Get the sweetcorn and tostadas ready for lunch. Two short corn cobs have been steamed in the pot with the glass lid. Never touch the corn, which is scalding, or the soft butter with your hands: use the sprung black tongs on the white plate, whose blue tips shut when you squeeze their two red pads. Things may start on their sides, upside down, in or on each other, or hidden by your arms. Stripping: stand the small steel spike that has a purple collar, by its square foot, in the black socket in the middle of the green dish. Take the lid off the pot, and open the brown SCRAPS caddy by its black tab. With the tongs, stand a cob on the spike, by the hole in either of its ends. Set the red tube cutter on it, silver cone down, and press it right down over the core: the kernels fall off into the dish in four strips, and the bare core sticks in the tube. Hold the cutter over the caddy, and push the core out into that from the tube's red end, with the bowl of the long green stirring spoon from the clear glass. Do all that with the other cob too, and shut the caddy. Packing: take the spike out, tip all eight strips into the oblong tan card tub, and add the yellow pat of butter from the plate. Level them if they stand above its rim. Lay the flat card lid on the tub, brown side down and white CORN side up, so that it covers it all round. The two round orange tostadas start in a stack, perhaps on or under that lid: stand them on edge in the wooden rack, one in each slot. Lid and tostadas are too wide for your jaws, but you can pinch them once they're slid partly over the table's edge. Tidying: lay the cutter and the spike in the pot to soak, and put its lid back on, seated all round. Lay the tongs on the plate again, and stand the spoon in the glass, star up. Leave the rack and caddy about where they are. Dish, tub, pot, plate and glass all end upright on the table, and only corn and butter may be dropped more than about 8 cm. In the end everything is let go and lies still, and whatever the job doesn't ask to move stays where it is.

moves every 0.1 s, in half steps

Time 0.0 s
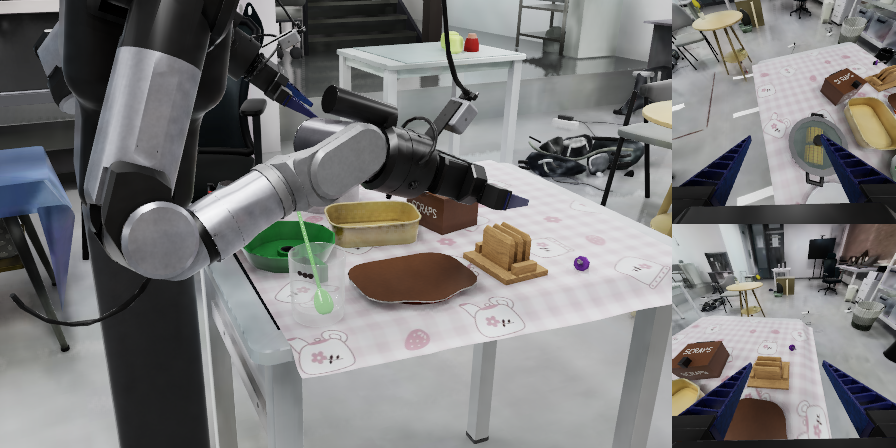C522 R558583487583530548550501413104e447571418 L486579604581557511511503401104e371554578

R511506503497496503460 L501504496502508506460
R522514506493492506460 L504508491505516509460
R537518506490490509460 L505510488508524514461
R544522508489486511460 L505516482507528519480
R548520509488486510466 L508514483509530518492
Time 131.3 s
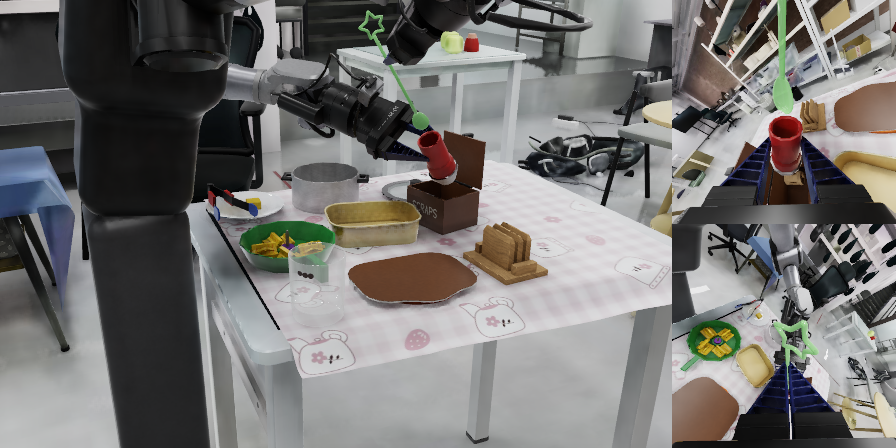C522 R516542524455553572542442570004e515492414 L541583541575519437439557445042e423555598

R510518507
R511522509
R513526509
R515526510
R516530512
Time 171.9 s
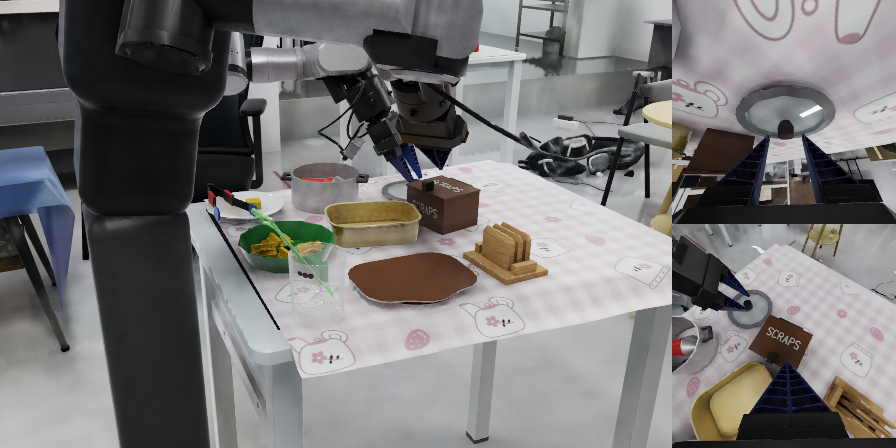C522 R544592546529576558590500456000e523518444 L540617597546587480539500592050e442550595

L502510499
L501510502
L500510500
L502508499
L502506499
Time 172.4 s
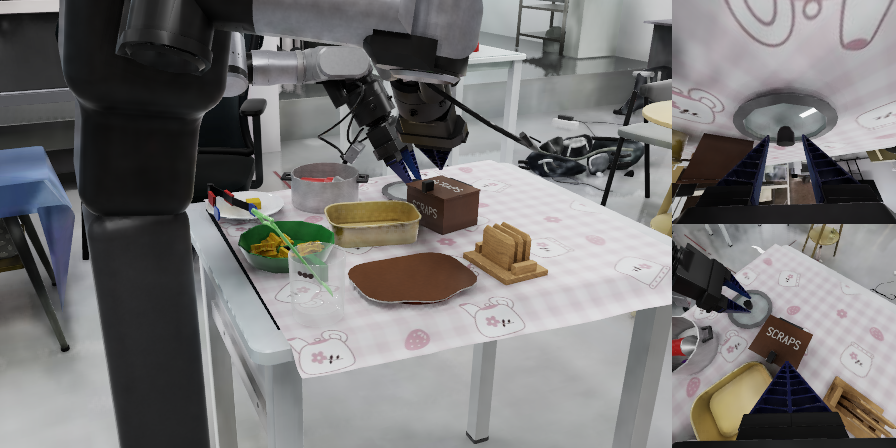C522 R544592546529576558590500456000e523518444 L540619597546587481539500592050e442550594

hold
hold
hold
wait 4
L500500500500500500460
L500500500500500500460
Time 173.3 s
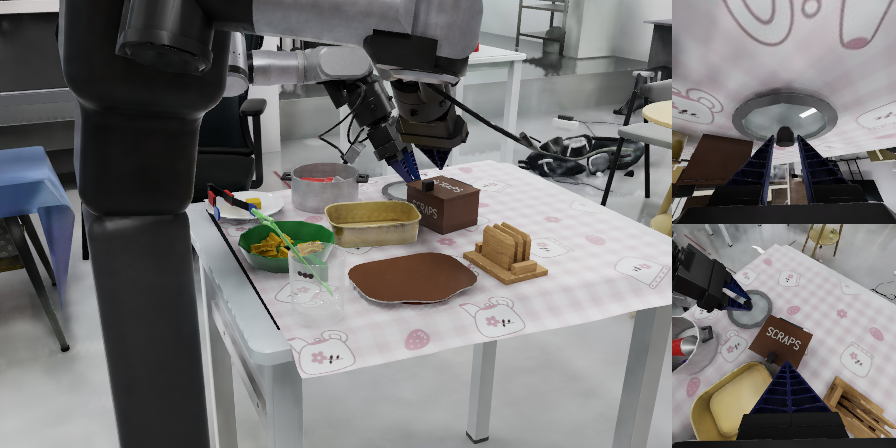C522 R544592546529576558590500456000e523518444 L540619597546587481539500592031e443550594

L500500500500500500465
L500500500500500500476
L500500500500500500475
L500500500500500500475
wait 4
L500474500
L500448500
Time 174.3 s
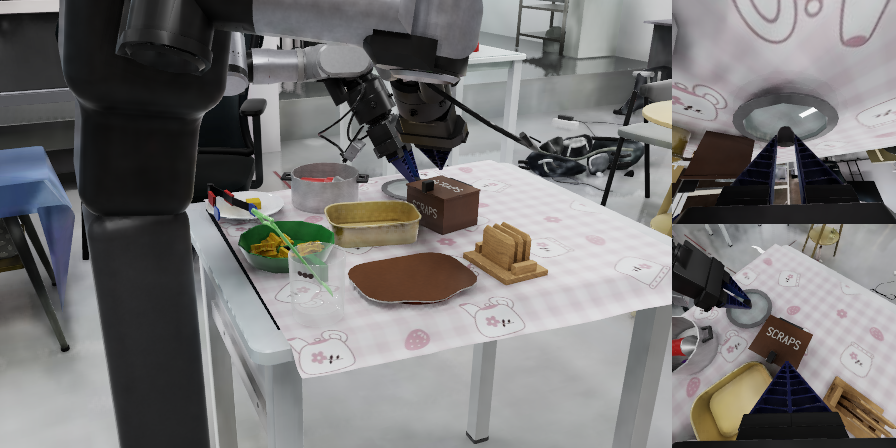C522 R544592546529576558590500456000e523518444 L540616597545587480539501592026e442549595

L502416501
L502396499
L506430500
L504476501
hold
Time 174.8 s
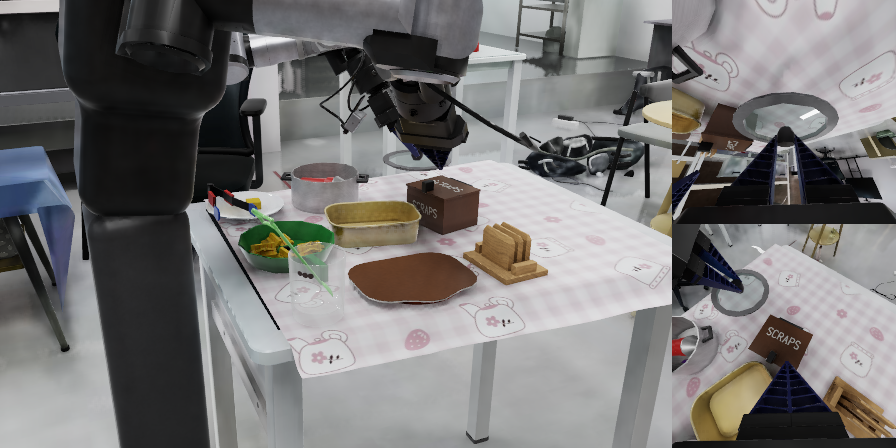C522 R544592546529576558590500456000e523518444 L540602597546587481539500592026e440545599

hold
L492500500e490504503
L474500503499504498490e472506510
L450500508499506496490e445508520
L427498508499510496490e422508524
L408494499499516496490e408504526
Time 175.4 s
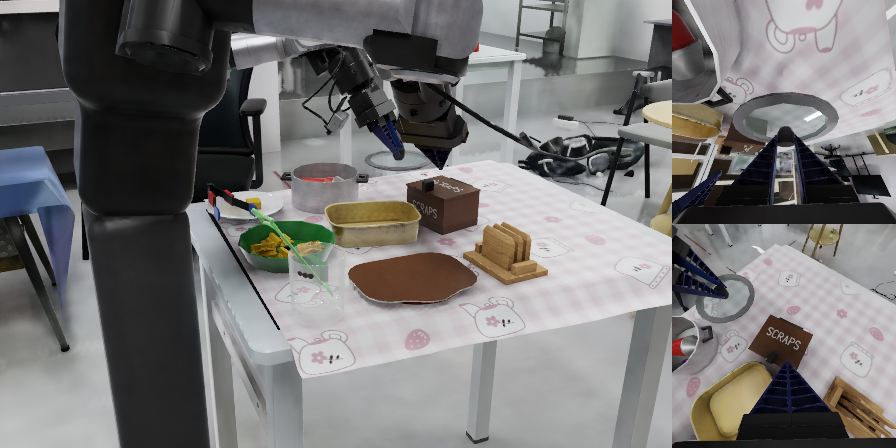C522 R544592546529576558590500456000e523518444 L528601597546585476545500589026e429546603

L395490490501518496490e397496525
L388490478504522499490e396488521
L386488464504526501490e403478517
L391488454503526503490e412472512
L404490454501522504490e427472508
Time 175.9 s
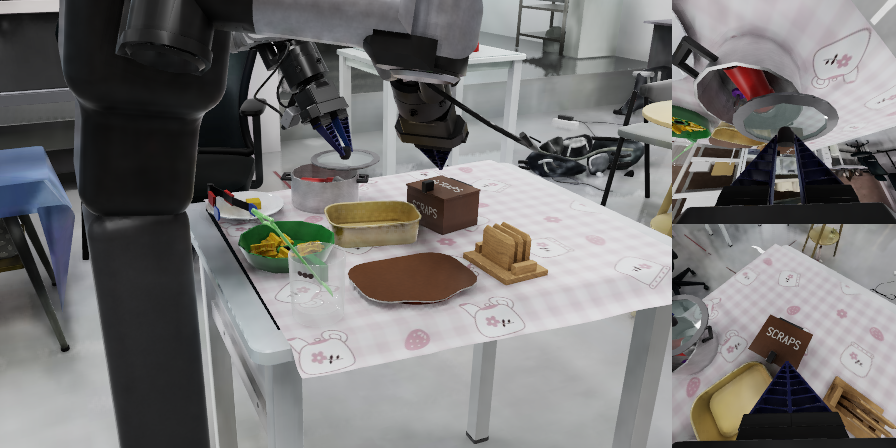C522 R544592546529576558590500456000e523518444 L500599589540586469563499578026e405542607

L427492460501518504490e447474504
L456494475501512502490e469482502
L482496488e488494501
hold
hold
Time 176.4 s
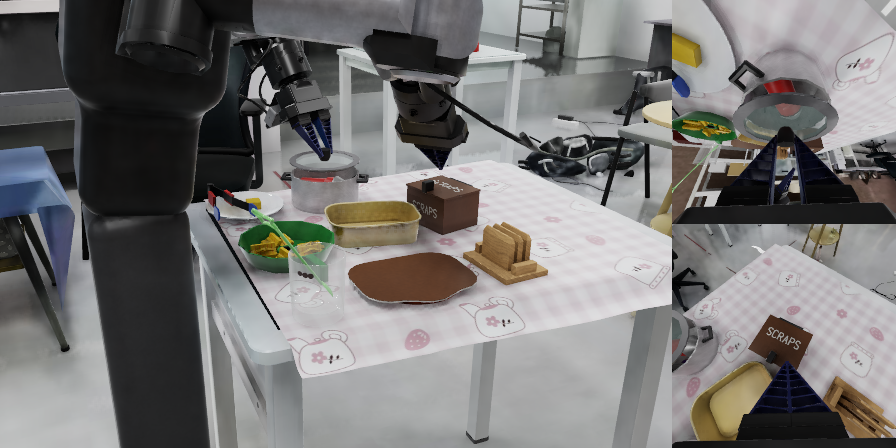C522 R544592546529576558590500456000e523518444 L492598584537587466568500573026e399539608

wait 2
L502508501
L502516499
L499520498
L500516500
L498512501e502490506
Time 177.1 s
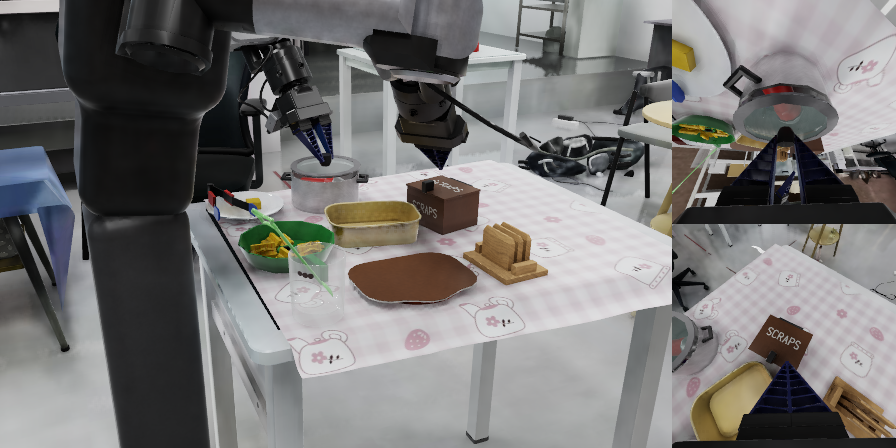C522 R544592546529576558590500456000e523518444 L492601584537586466568499573026e399540607

L498506501e500486506
L498504501
L500506500
L501508502
L501510502
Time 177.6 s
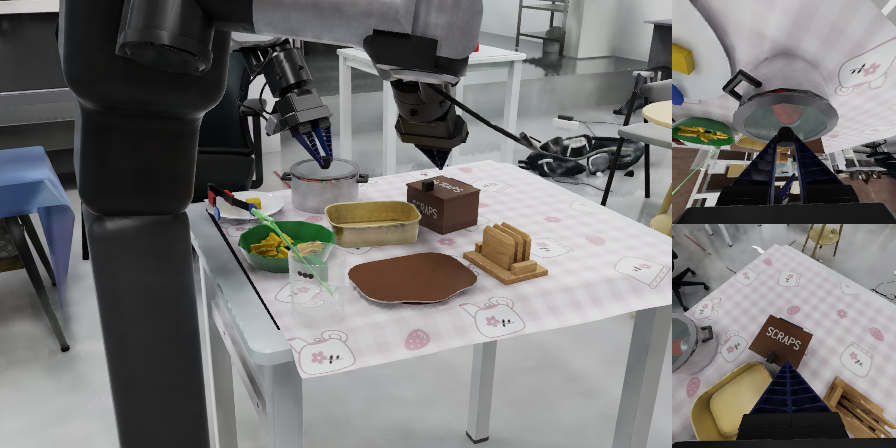C522 R544592546529576558590500456000e523518444 L492602584537587466568500573026e399539608

L500510500
L500510500
L500506500
hold
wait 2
L500502500500500500532
